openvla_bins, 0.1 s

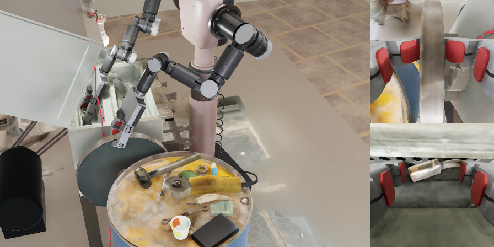R -548 -60 2520, -46 74 49, -22 -63 74, 106. L -313 85 2010, -46 77 44, -25 -59 77, 12. Base. Head -10 60. Camera 1378, 0 -79 -61

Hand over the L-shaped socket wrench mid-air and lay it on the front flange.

128 127 128 128 128 128 255 128 128 128 128 128 128 26 128 128 128 128 128
